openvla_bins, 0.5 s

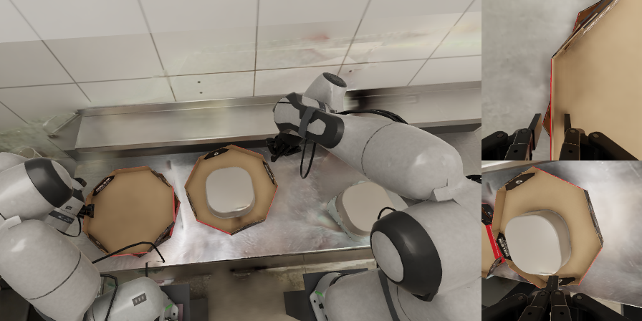R 114 -10 993, -35 56 75, 93 14 33, 1. L -620 221 1171, 5 41 91, 99 -14 2, 30. Camera 1213, -1 -42 -91

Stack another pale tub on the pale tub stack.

128 128 128 128 128 128 0 130 114 100 129 130 131 115
